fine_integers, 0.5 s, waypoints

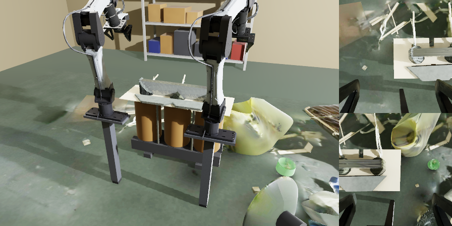R 271 -291 733, 45 2 -89, 1 -100 -2, 98. L 274 291 742, 49 0 -87, -2 -100 -1, 98. Camera -820 -340 986, 83 28 -49, 32 -95 0
27113,-29125,73331,-30351,-43,-7274,9820,27434,29057,74163,-30357,323,-7925,9820

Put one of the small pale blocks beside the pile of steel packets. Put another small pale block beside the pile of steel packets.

26160,-32602,67331,-30444,1758,-6582,9326,27438,32219,68163,-30154,-1011,-7798,9820
